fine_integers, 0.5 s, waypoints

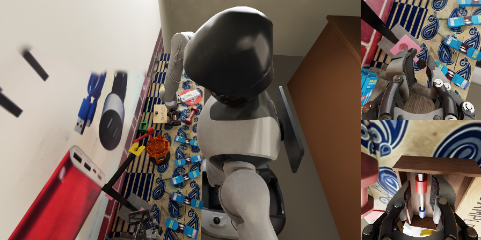R 267 -344 21, -14 1 -99, 98 12 -14, 30. L 296 308 247, 23 -71 -67, -95 -31 0, 14. Camera 168 380 1055, 5 -57 -82, -100 -9 0
26665,-34363,2076,-20017,-22667,1338,3033,29600,30796,24673,20266,-14675,8998,1381

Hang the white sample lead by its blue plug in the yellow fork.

26654,-34367,2072,-20013,-22670,1335,0,31893,29702,24375,20289,-14706,9099,0
